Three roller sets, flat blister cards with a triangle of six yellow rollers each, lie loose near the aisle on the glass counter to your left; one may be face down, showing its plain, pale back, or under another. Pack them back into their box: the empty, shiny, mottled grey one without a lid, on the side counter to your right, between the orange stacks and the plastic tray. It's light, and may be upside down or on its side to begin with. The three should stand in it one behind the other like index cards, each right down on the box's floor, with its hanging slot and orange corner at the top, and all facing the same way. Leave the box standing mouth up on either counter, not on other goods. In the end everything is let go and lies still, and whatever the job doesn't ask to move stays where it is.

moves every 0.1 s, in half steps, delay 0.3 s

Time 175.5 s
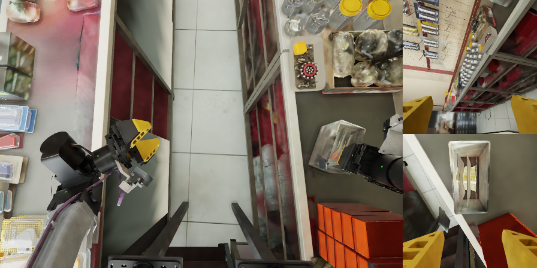C583 R588638250511598514592495461059 L468635268586517548498595470083

R502494502
R500494502
R500494502
R502494500
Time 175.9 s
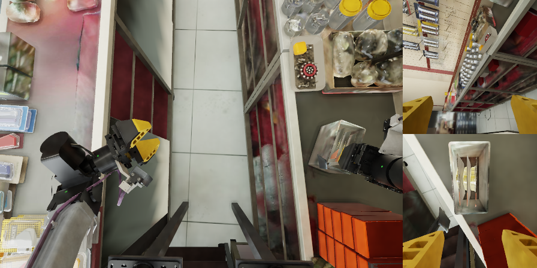C583 R588638250511598514592495461059 L468635268586517548498595470083

R502494500
R502494502
R500494502
R500494500
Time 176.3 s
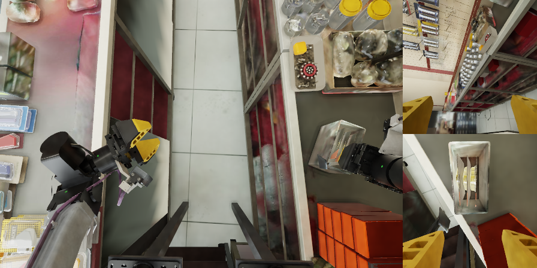C583 R588638250511598514592495461059 L468635268586517548498595470083

R502494500
R502494500
R502494500
R500494502
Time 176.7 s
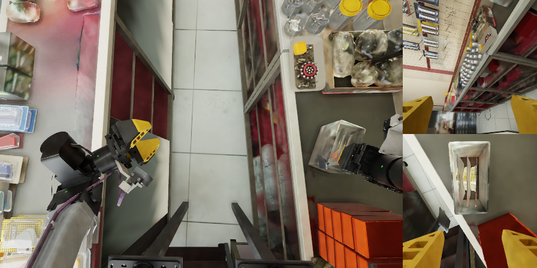C583 R588638250511598514592495461059 L468635268586517548498595470083

R500492502
R500494502
R500494500
done
